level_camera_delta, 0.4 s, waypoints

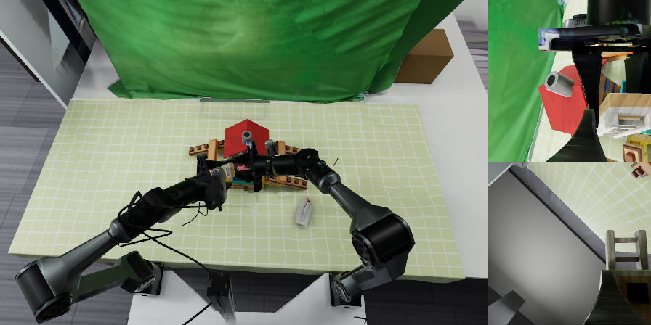R -37 755 372, -91 39 16, 16 67 -72, 31. L -52 723 334, 62 52 59, 14 66 -74, 59. Camera 977, 0 89 46, 100 0 0

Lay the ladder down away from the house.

R500500501499500500469 L508506510501499500492
